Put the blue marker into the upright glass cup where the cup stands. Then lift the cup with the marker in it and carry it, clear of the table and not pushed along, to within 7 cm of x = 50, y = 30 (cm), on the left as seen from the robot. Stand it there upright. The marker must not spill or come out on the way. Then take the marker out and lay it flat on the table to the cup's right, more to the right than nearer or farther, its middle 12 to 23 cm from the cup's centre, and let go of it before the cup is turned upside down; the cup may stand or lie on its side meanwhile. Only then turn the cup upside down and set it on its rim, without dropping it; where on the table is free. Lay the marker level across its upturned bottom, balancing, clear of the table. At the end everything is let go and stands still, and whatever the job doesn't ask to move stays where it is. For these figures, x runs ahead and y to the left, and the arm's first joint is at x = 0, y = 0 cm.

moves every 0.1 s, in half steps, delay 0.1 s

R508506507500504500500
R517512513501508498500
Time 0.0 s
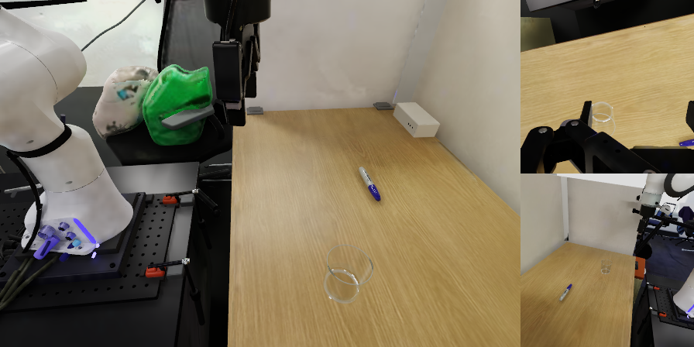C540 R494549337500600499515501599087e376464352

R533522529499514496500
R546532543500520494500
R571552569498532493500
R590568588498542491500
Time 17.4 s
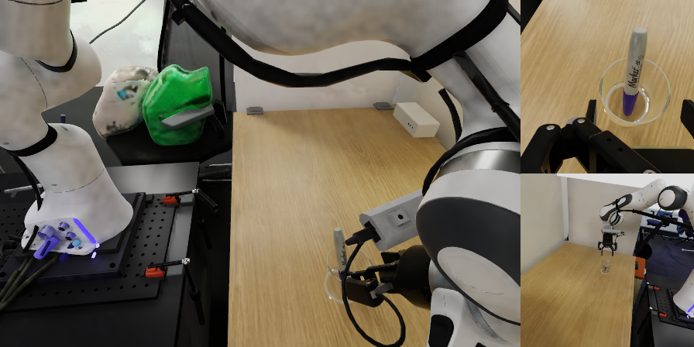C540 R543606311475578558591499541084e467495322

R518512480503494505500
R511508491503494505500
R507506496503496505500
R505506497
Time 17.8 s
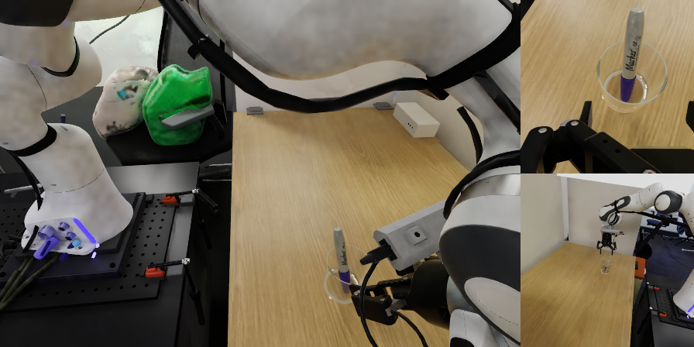C540 R545607308474577558591499541087e469500320

R503506497
R506506495
R506504495
R507500498
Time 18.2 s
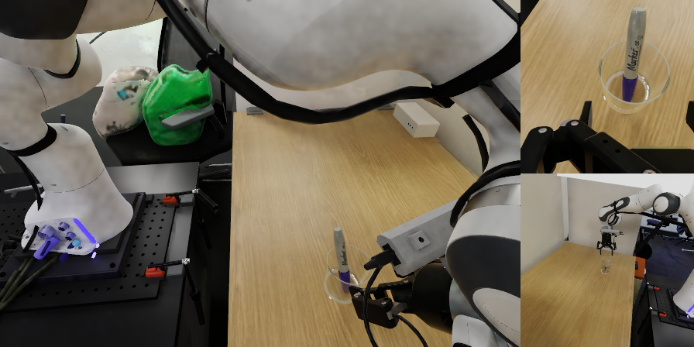C540 R545608308472576559591500542087e470502319

R506498502
R503496503
R501496502
hold
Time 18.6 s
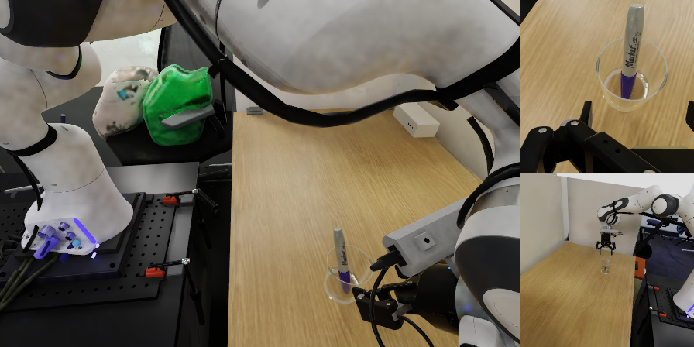C540 R546608307472576558590501543087e471503319

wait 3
R497498503
R497498503
R497498503
R496520507
R494542513
R490558520
R490570526
R490562534
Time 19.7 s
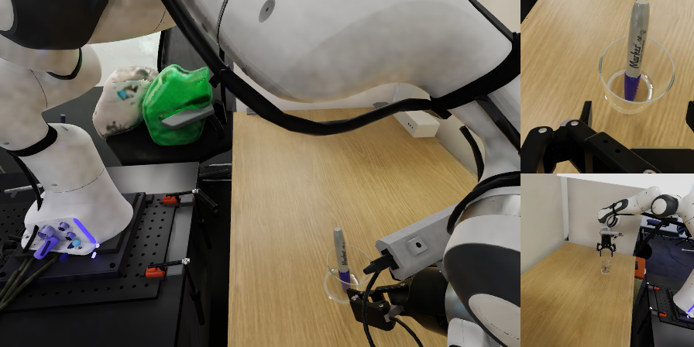C540 R544612309471576559590502543087e471504320

R490548541
R490532541497498495500
R490520541498498493500
R485510542498500493500
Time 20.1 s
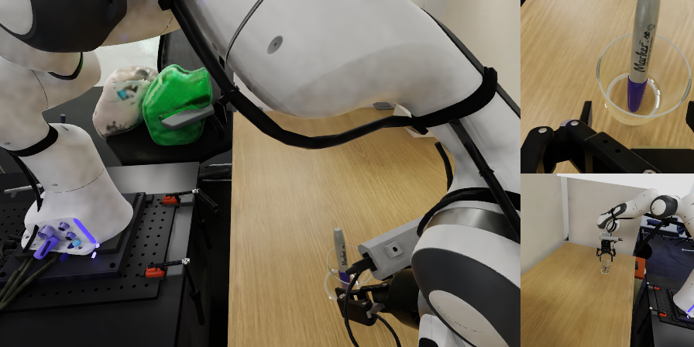C540 R542619314470575559590502543087e472504321

R483504541498500493500
R486498531
R492496520
R496494513
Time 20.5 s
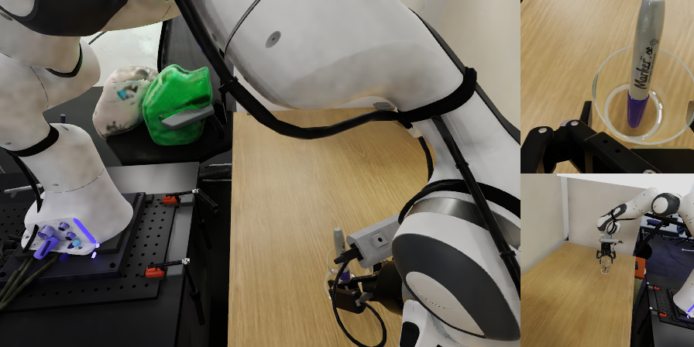C540 R540621318470576558590502543087e472502323

R500496508
R500496506
R502498507
R500496506
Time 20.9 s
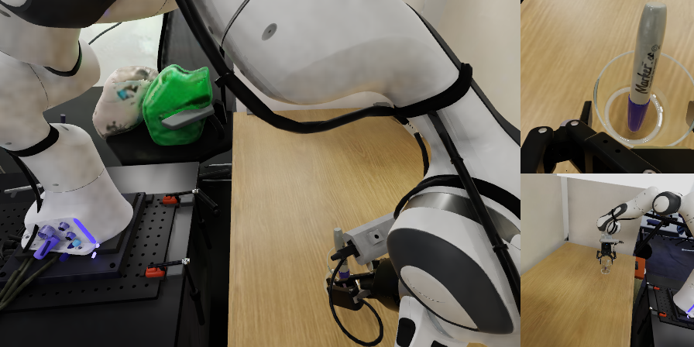C540 R540621319471576558590502543087e471500323

R501496504
hold
hold
hold
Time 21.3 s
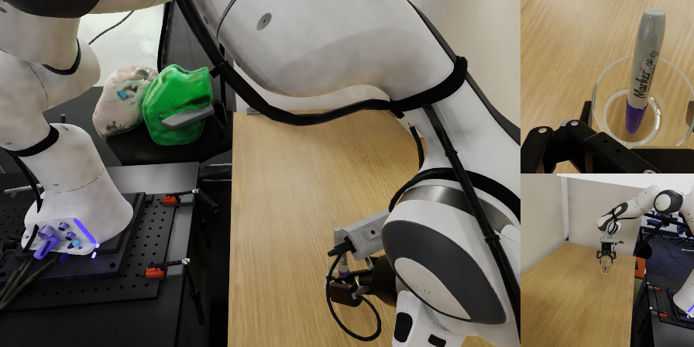C540 R540620320472577558590500543087e470499324

hold
hold
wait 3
R501502498502500501460
R502502501502500501460
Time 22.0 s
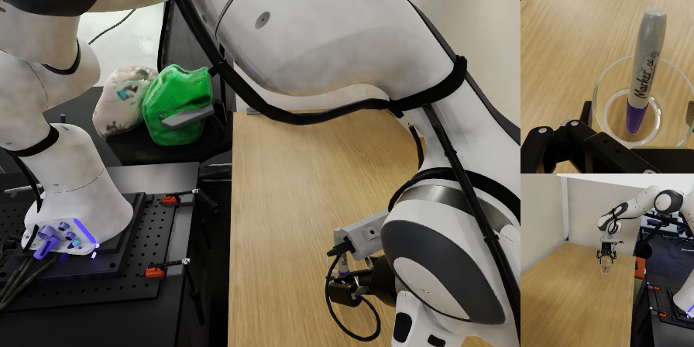C540 R540620319472577558590500543086e470499324

R502502501502500501460
R502502501502500501460
R502502501502500501460
R502502501499500502460
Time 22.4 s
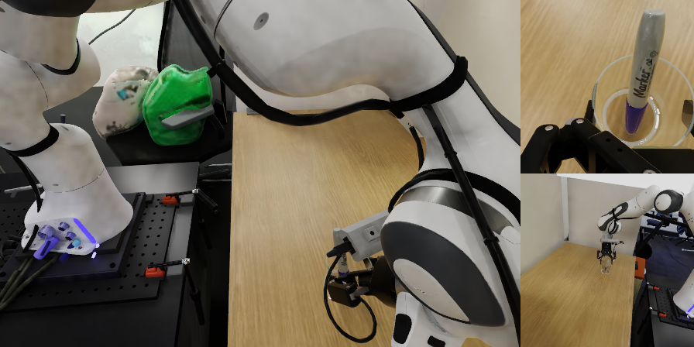C540 R540620319473577558590500543081e470499324

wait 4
R500482506
R498460512
R493432544
R489404572499498502490
R478408615498498501490
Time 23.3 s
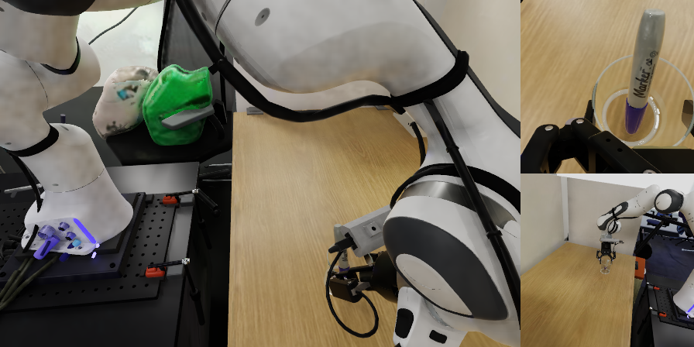C540 R541618322472576559590499544081e470497325

R466422646497496503490
R454448666495494503490
R449470670493494502490
R447482668494496500490
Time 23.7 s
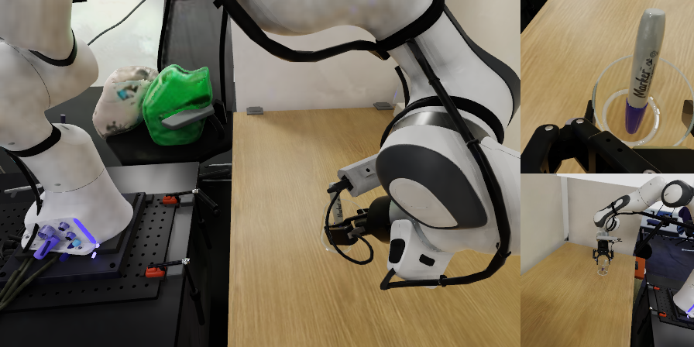C540 R540609343469575559588499548081e467489332

R446486663494496500490
R448484658492498500490
R451482655492498498490
R453482655492498498490
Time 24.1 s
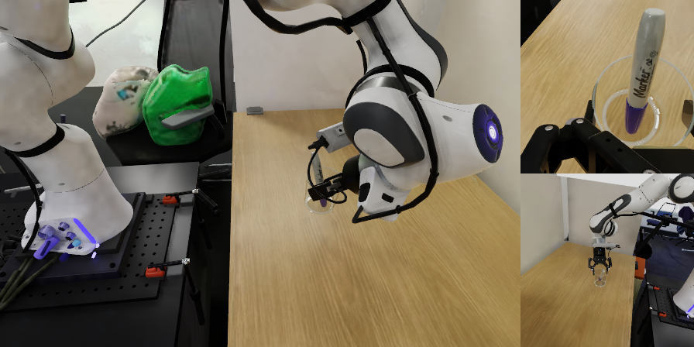C540 R535609370465574557585499553081e465484342

R456480654492496498490
R456482652492496498490
R459484650492496498490
R461484651492496498490
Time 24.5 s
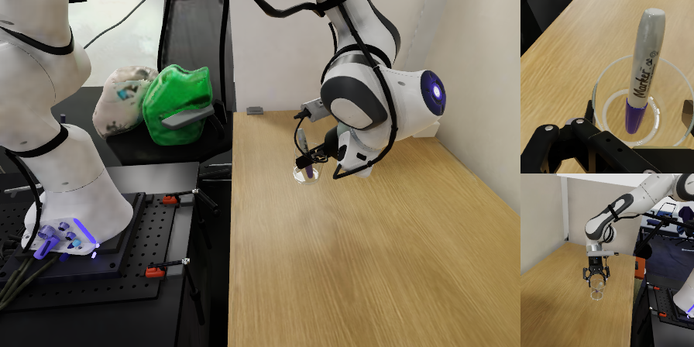C540 R530609396462574555582499557081e464482350

R463486650492496498490
R465498642492498498490
R470510633494500498490
R475534610494502498490
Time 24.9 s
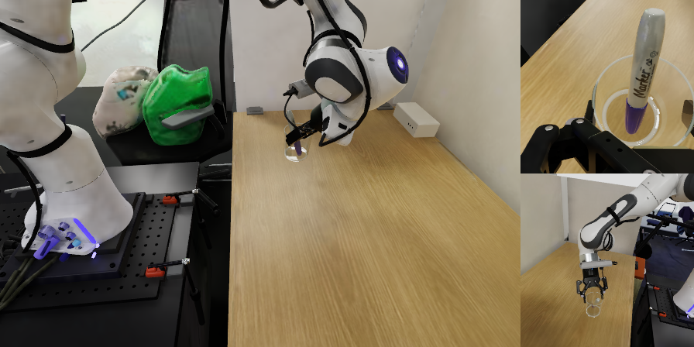C540 R525608420460575552579499561081e463482359

R482556588
R493560558496504499490
R501556538496504499490
R509544519496506499490
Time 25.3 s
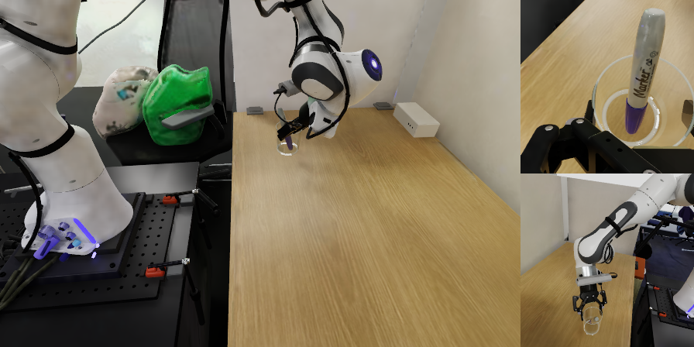C540 R521615434459576551578500563081e466485364

R512532508498506499490
R513516504
R512506502
R509506498
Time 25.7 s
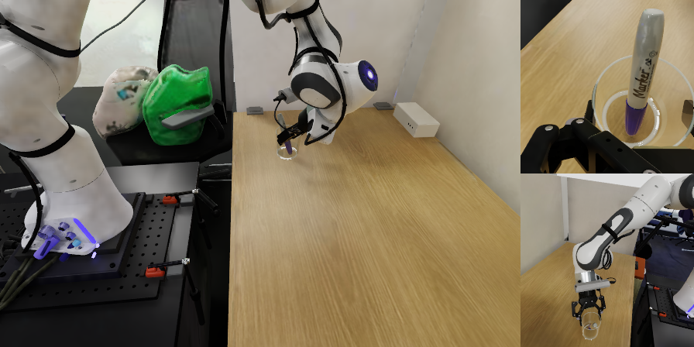C540 R521620436459575552579500562081e469488365

R507506498
R505506497
R505506497
R505506497
R505506497
R503506497
R503506497
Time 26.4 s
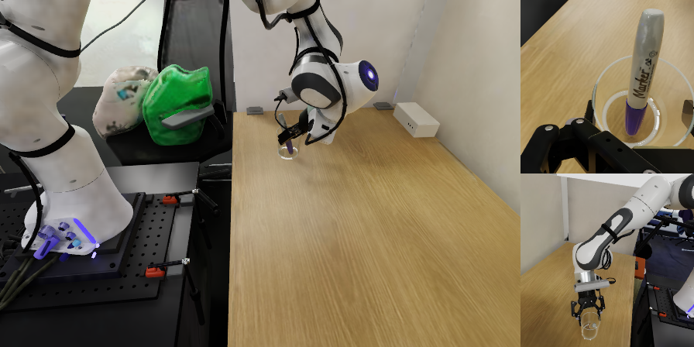C540 R522620436460575552579500561081e469488365

R501506496
R501506496
R501506496
R501506496
R499506496496500499514
R499506496496500499506
R499506496496500499506
